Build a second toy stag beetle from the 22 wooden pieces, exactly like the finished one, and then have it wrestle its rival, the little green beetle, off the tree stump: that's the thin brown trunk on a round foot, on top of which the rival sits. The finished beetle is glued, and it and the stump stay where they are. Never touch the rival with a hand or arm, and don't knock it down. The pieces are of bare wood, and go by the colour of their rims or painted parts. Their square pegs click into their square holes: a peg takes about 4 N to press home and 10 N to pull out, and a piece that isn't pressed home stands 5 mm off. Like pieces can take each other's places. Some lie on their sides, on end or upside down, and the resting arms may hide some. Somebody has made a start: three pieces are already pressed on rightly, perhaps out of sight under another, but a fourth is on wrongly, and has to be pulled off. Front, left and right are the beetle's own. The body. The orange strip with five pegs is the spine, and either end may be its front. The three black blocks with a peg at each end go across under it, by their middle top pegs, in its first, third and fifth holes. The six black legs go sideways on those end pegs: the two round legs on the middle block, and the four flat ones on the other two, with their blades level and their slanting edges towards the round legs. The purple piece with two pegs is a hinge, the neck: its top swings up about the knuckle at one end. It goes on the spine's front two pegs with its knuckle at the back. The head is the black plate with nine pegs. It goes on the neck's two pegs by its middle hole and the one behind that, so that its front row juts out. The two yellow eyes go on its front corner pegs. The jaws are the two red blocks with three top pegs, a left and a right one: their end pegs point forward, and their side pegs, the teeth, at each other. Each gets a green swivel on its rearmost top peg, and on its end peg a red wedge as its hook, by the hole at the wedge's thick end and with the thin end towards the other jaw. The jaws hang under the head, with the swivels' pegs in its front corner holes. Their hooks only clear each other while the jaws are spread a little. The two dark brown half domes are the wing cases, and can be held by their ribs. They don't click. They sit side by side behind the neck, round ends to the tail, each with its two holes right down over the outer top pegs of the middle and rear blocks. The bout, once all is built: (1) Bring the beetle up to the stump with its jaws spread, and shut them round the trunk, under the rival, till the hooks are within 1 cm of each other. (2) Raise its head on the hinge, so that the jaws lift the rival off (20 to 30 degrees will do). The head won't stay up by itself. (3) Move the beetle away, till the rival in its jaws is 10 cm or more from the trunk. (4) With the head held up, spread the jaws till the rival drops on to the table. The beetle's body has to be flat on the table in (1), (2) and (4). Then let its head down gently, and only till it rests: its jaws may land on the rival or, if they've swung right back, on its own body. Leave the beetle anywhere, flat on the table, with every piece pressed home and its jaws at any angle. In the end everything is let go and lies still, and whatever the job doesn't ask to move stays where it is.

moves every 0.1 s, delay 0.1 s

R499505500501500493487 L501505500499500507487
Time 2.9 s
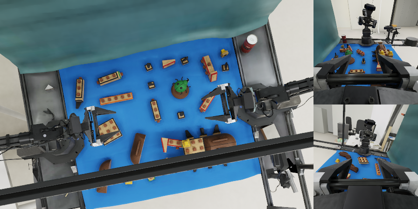C578 R541775302402502479479478595067 L457780291598504522522500402068

R498511500502500486487 L501509499498500514487
R500513501503501480493 L499511499497500520492
R502511502503501477500 L497511499497500523500
R508513503503501472500 L490513499497499527500
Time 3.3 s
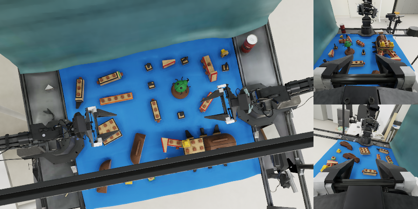C578 R541782303405522480475478594055 L457785290595524521521501402056

R514513503504500470500 L484515499496499530500
R520508502504500469500 L481506494496501532500
R524501501505500469500 L480498489495502531500
R523484484506493470500 L487481472496510530500
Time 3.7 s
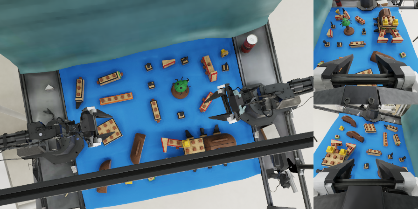C578 R548788304420557483468483593055 L450790289579558519521504402056

R522469466506486471500 L494467458497517529500
R524460455507480473500 L496460450498521527500
R526458454508479475500 L494459449500522526500
R528459460508481479500 L491461453501520522500
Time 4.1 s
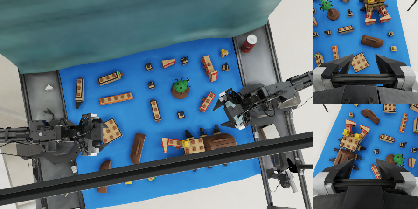C578 R557780293449584479447489584055 L447781275556583503501504400056

R529462464509482482500 L489463457502519519500
R526466471508485486500 L488467465503516515500
R525469476508487488500 L487470470503515513500
R521475483506490491500 L488476477503512510500
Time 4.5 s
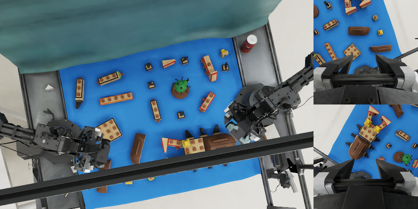C578 R567770281475595481428495569055 L444770261533594495477503403056

R517478486505491493500 L489479481502510507500
R510485492502495497500 L493485488501506504500
R505490496 L496490495500503501500
R502493499 L499494499
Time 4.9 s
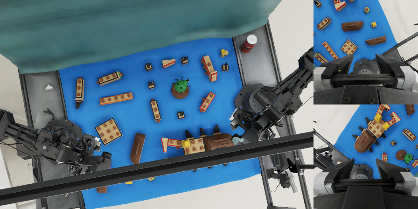C578 R573765277485598486421497562055 L441765255524597495467503406056

R499493500 L499495500
R500494500 L500495501
R500494500 L500495500
R499494500 L500494500
R500494500 L499495501
R499494500 L500495501
R499494500 L500495501
R499494500 L500495501
R499495500 L499496501
R500494500 L499495501
R499494500 L499496501
R500495500 L499495501
R500494499 L500495501
R500494500 L499496501
R499494500 L499495501
R500494500 L500495500
R499494500 L499495501
R500495500 L499496501
R500495500 L499496501
R500494500 L499495501
R500494500 L500495501
R500494500 L499495501
R499494500 L512503510501497499500
R500494500 L525510519502494500500
R500494500 L537521534503490502500
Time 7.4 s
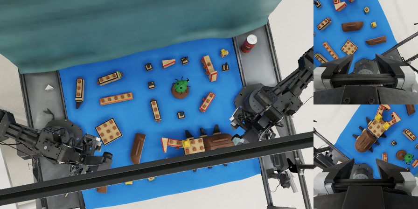C578 R573764277485598486421497562055 L443765256523597495467503406056

R499495500 L541528543503488503500
R499495500 L539533553502486504500
R500495500 L537535559502486504500
R499495500 L530536565502486504500
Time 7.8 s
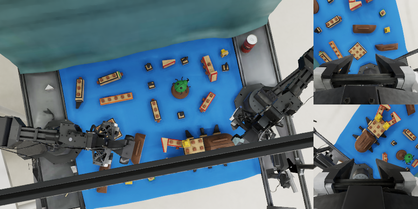C578 R573764277485598486421497562055 L457775271519598502480506402056

R499494500 L524536568501487504500
R500494500 L516536570501487503500
R500494499 L510537572501487503500
R500494500 L501537571500487503500
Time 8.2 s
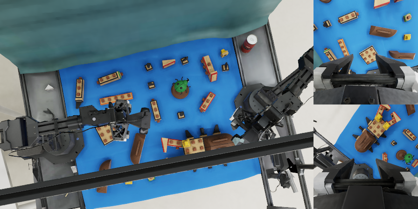C578 R573764277485598486421497562055 L465789294512599506496506400056

R500495500 L495536571499487503500
R500494500 L488536570499488503500
R499495500 L483536569499488503500
R499495500 L475536566499488502500
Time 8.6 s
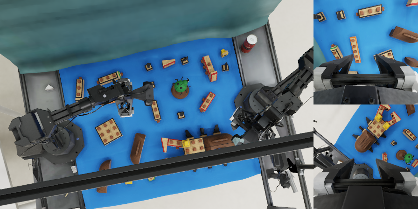C578 R573764277485598486421497562055 L464804318506600506510505401056

R500494500 L470537563498488502500
R499495500 L465537560498488502500
R500494500 L462536557498488501500
R500495500 L461532548498489501500
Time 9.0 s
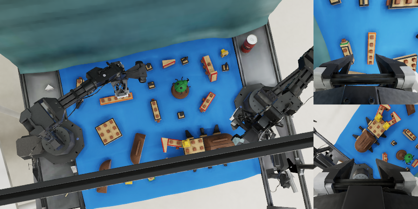C578 R573764277485598486421497562055 L454819340501600503523503403056

R500494499 L461530542498490501500
R499495500 L467527531499492500500
R499495500 L474525523500494500500
R500494500 L485523512500497500500
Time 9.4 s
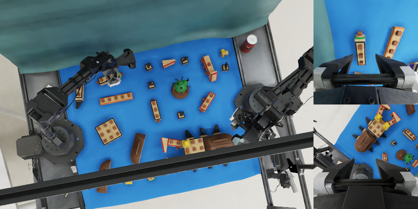C578 R573764277485598486421497562055 L441832354499600500534500406056

R500494500 L493521506
R500494500 L498512501
R500495500
R500494500 L499495501
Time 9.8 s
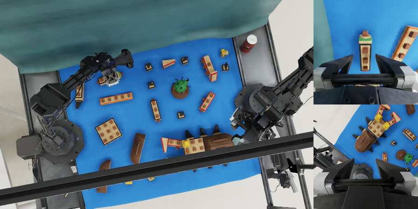C578 R573764277485598486421497562055 L439840356498600499536500407056

R500494500 L500494500
R500495500 L500493502
R500495500 L499493501
R499495500 L500494501
R499495500 L499493501
R500494500 L500493501
R499495500 L499493502
R500494500 L499494501
R500494499 L499493502
R499494500 L500494501
R500494500 L500493501
R499495500 L500493502
R500495500 L499493501
R500495500 L499494501
R499494499 L499494501
R499494500 L500493501
R500494500 L500494501
R500494500 L500493501
R499495500 L499494501
R500494500 L500493501
R499494500 L500494501
R500494500 L500493502
R500495501 L498496501
R499495500 L498498502
R499494500 L499499501
R500494500 L497501501
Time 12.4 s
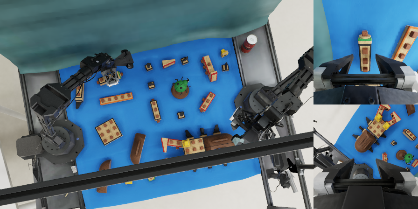C578 R573764277485598486421497562055 L439841355498600499535500406056

R500494499 L497503502501499499500
R500494500 L497502501
R500495500 L498503502
R499494500 L498505500
